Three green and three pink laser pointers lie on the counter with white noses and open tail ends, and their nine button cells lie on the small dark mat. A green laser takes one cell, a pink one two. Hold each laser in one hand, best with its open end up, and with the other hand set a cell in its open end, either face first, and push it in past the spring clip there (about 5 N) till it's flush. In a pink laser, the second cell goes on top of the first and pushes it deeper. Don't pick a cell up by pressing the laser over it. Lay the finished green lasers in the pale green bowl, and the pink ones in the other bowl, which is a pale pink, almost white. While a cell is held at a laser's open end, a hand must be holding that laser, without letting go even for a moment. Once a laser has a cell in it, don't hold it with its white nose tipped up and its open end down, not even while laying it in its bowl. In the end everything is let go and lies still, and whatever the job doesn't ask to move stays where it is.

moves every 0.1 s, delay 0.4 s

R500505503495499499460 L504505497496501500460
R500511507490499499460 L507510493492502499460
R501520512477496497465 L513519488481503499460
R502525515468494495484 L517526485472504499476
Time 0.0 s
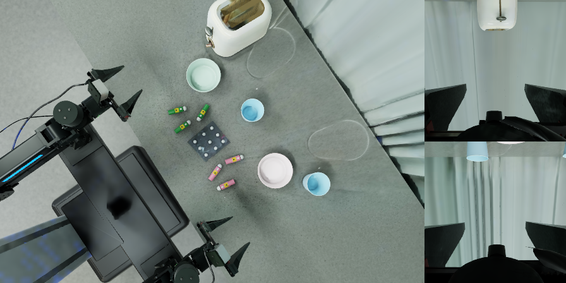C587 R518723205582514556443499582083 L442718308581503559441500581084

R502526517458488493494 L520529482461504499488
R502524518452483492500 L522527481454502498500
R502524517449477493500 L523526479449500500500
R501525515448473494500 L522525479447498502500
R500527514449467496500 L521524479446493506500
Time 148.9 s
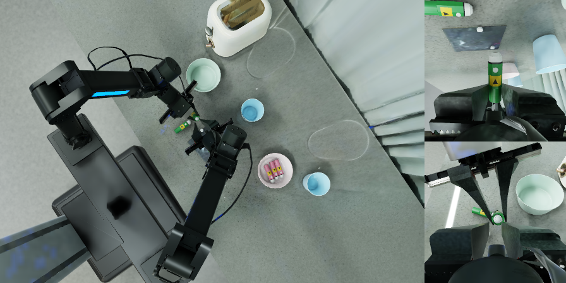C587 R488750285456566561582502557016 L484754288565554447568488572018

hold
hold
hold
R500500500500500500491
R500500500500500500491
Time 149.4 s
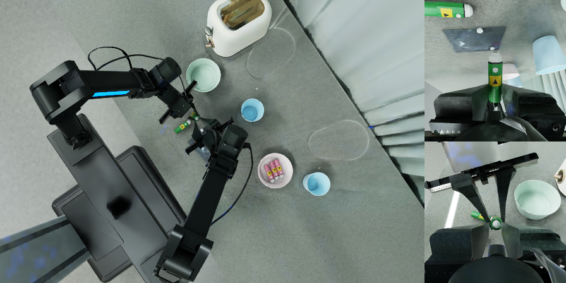C587 R488748286456564563582501557016 L484755287565555447568489572018

hold
hold
hold
hold
R499501502
R497502503
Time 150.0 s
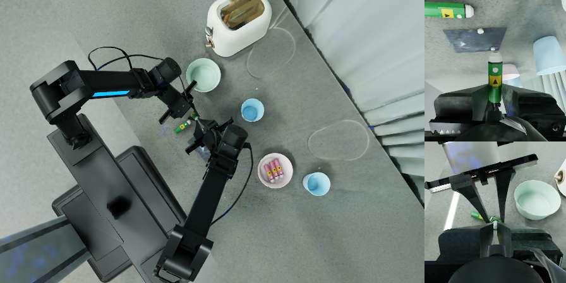C587 R488748286456564563582500557004 L484755287565555447568489572018

R497503503
R497505502
R498506502
R498507502
R496514504
R494521506
R493525506 L501497498
R492528505 L503493496498502497490
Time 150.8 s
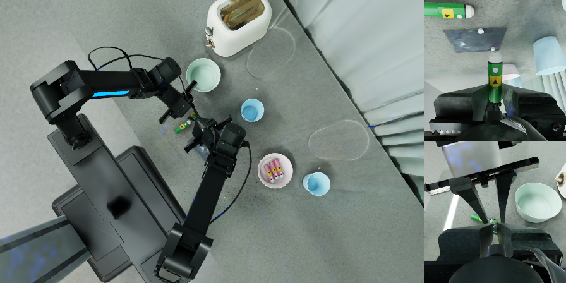C587 R487748287455563563582500558004 L484755288565555448568489573018

R495523502497501499500 L504489493497504495490
R496519498496502499500 L505486489495505494490
R497517496495502498500 L507484487494506492490
R498516496495502498500 L507483487494506492490
R498516496494501498500 L507483487494506492490
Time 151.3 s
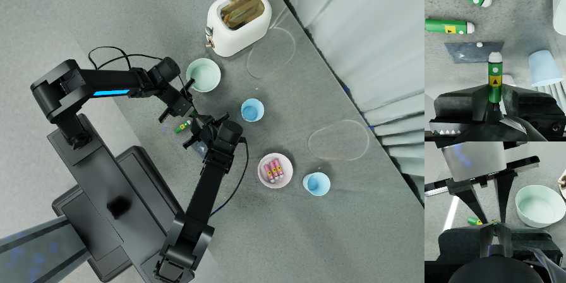C587 R485753291454560565581499559004 L482759291564562454565490575018

R497516496494501498500 L507483487494506492490
R497516496495501498500 L507483487494506492490
R497516496495502498500 L507483487494506492490
R498516496495502498500 L507483487494506492490
R498516496495501498500 L507483487494506492490
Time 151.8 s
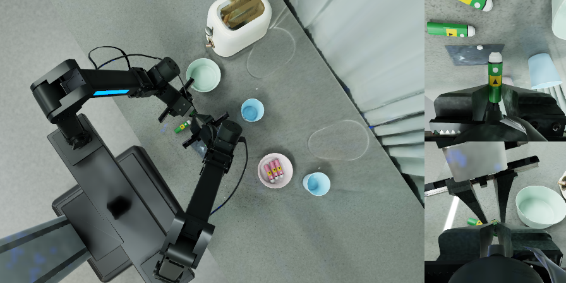C587 R485753291454560565581499558004 L482759291563562454565490576018

R498516496495501498500 L507483487494506492490
R497517496495501498500 L507483487494506492490
R498516496495501498500 L507483487494506492490
R498516496495501498500 L507483487494506492490
R498516495494501498500 L507483487494506492490
R497516496494501498500 L507483487494506492490
R503500490495502498500 L507483487494506492490
R509484484495502498500 L507483486494506492490
R509486486495501498500 L506486490496505494490
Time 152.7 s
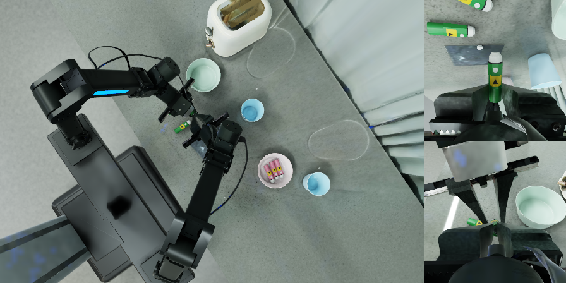C587 R485753291454559566581499558004 L482759291563562454564490576018

R506496491497500499500 L501497498
R504502494 L497506502501499503490
R505502494 L497507504501498503490
R504504496498501499500 L497507505502498503490
R503507499 L498507505502498503490
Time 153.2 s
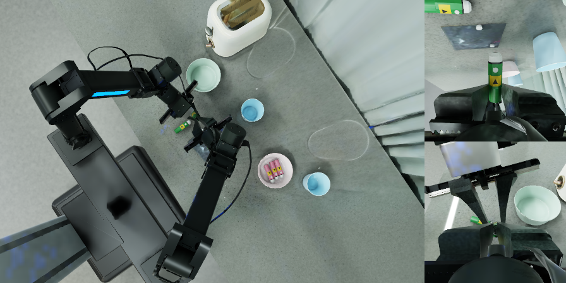C587 R487747288454562564581500558004 L485753287565553446569489572018

R502509500498502498500 L498507505502497503490
R502509501 L499505505502498502490
R499508501 L499503504
R498508501 L500502502
R496516503
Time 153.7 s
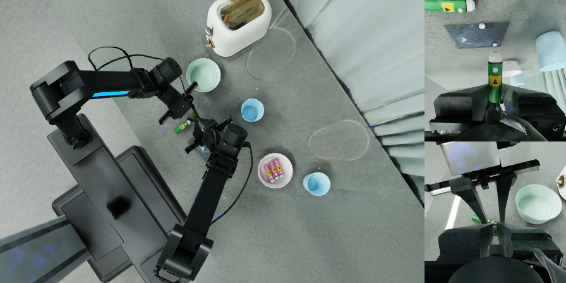C587 R488748287455563563581500558004 L484754287565554446569489572018

R493524505
R491529506 L501497498
R489532505497501500500 L502492495498502497490
R492527501496501500500 L505488491496504494490
R493521497494501500500 L506485487494506493490
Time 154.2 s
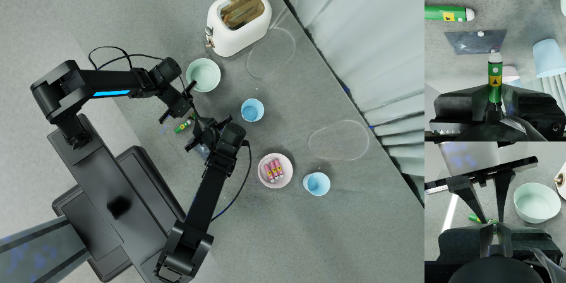C587 R487751289456562565582498558004 L483757289564558450567490574018

R495517495494501499500 L508482486494506491490
R495517495494501499500 L508482485494506491490
R495517495494501499500 L508481485494507491490
R495517495494501499500 L508481485494507491490
R495517495494501499500 L508482485494507492490
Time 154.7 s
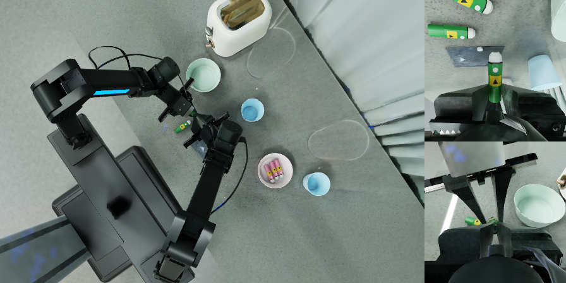C587 R485754292455560566582498558004 L482760291563563454564490576018

R495517495494501499500 L508481486494507492490
R503497488494501499500 L508481485494507491490
R510476481494501499500 L508481486494506491490
R512473479495501499500 L508484489495505492490
R510479483 L502497498
R513495480495500498500 L496509505501497505490
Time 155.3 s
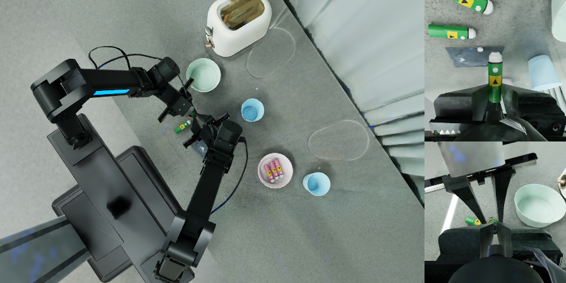C587 R485754291455561565582499558004 L482759290563562453565491575018

R518504476493499496500 L496510506502497505490
R528525473489499493500 L497508506502497504490
R536541472486500491500 L498505504502498502490
R537555474486500491500 L499503502
R535559477487500491500 L499502501
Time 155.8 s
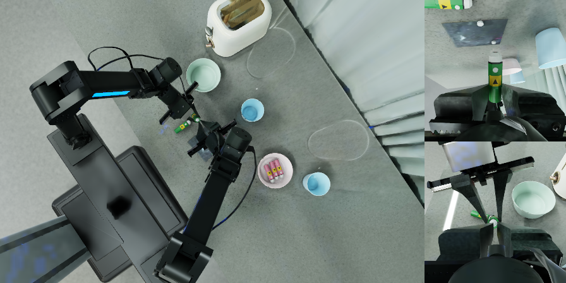C587 R492745282457566562582500557004 L484754286565553445569489571018

R527552481491499493500
R522543484495499495500
R514530489498499497500
R509523491
R503513494
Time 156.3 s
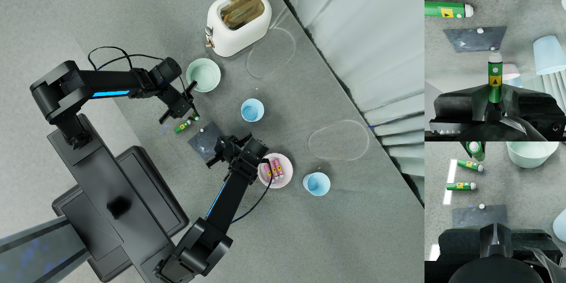C587 R508767271465581548582501557004 L484755287565555447568489572018

R501507495
R500504497
R499504496
R499504496
R499504496
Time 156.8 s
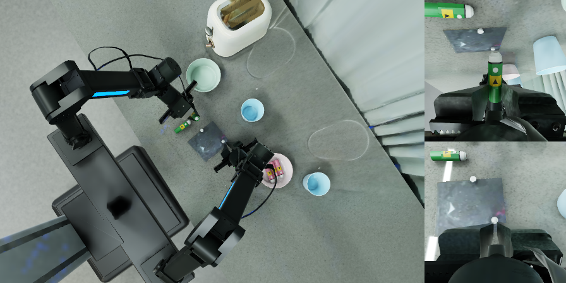C587 R512775268467582547582500558004 L484755287565555447568489572018

R500503497
R500502498
R500502499
hold
hold
hold
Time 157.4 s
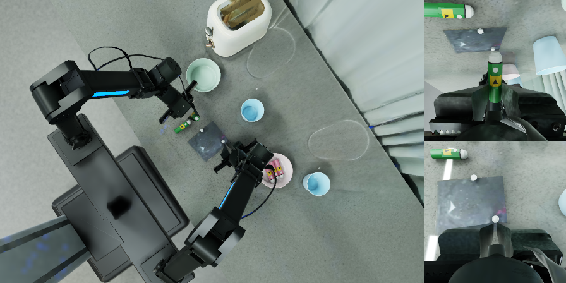C587 R512776267467582547582500558004 L484755287565555447568489572018

hold
L500500508501500503490
L501500517503500505490
L503501533512505510490
L503502543519510514490
L503503550526517518490
L502505550530522521490
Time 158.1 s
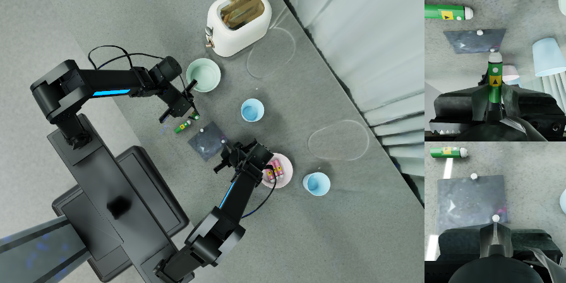C587 R512777267467582546582500558004 L484755291564558449568490573018

L502507545529526522490
L501507541526528522490
L500511532521527522490
L499513526519526522490
L499523516513519518490
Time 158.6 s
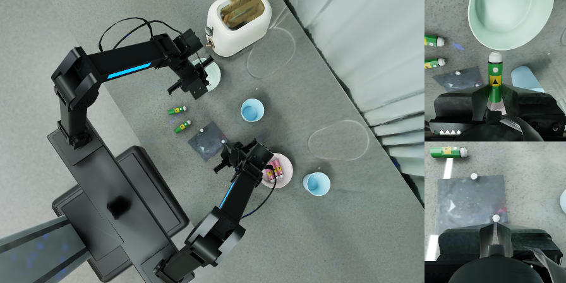C587 R512777267467582546582500558004 L491754316535588468586483548018

L499530509508513514490
L500535501503507508490
L500536498501503504490
L502531496
L501529494
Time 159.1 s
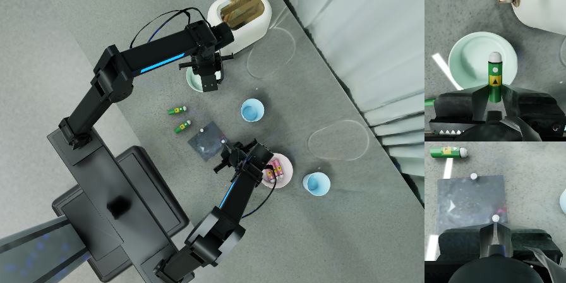C587 R512777267467582546582500558004 L494762329501599488599500513018

L500520495
L499515495
L499508497
L499504497
L498502497
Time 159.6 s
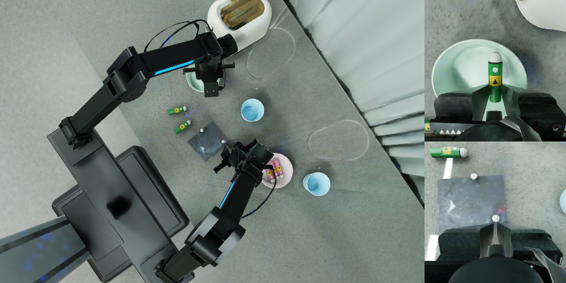C587 R512777267467582546582500558004 L495776328498599490599503510018

L498501497
L498501497
L498501497
L498501498
L498501499
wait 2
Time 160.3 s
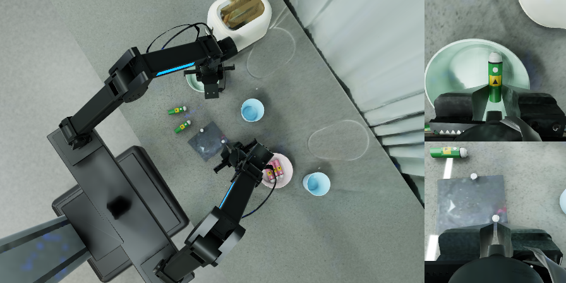C587 R512777267467582546582500558004 L495778327499599490599502510018

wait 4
L500500500500500500514
L500500500500500500506
hold
hold
hold
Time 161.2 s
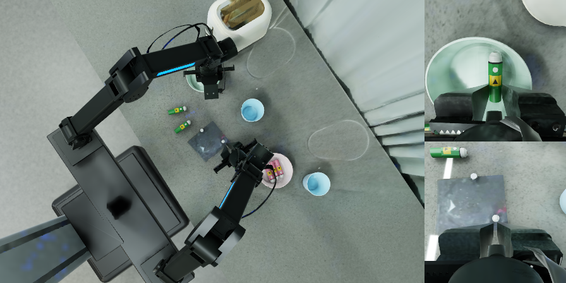C587 R512777267467582546582500558004 L495778327498599489599504510019

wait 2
L500491500
L499481500
L496465496500502500500
L494453492500504499500
L488457481502522498500
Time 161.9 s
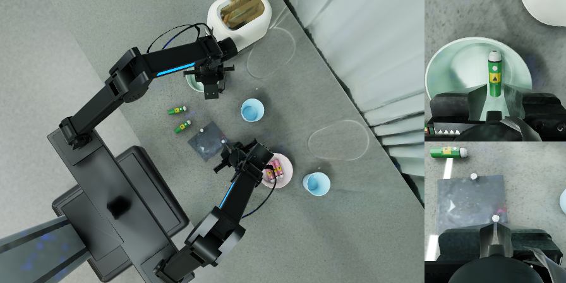C587 R512777267467582546582500558004 L495778327497599489599504510024

L482468470503540498500
L478488462504552498500
L478501460505555497500
L478517461505548497500
L480525463505541497500
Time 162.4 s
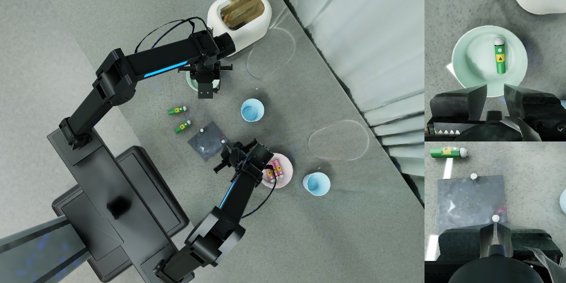C587 R512777267467582546582500558004 L490761321496600491599503488024

L484527469504529497500
L488524475503519497500
L493517485502510497500
L496512490501504498500
L499505496
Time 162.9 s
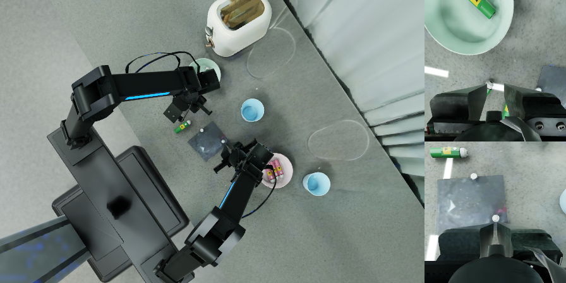C587 R512777267467582546582500558004 L479769301494600499568503427024

hold
hold
hold
hold
hold
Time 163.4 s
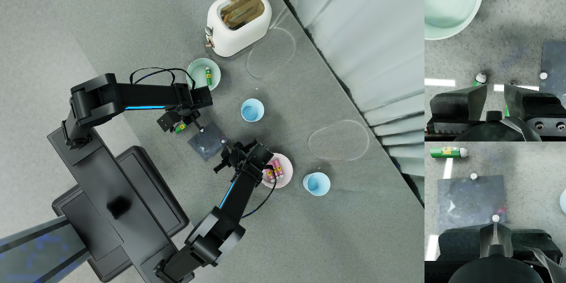C587 R512777267467582546582500558004 L477774297497600500562502421024

hold
hold
hold
R498501504496500497523 L496500491500500500511
R496501508491500494523 L492500482500500500511
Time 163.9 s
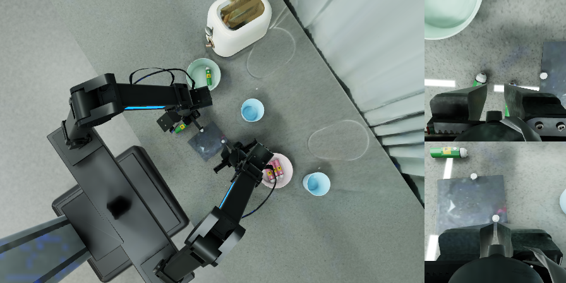C587 R512777267467582546582500558004 L477774297497600501561503421024

R494504509482500488513 L487502470500500500506
R495507507475501483500 L485504465
R497510500473501482500 L489510474
R500510495474502483500 L495515486
R503510491478502486500 L500518496
R504508491482502488500 L500519499
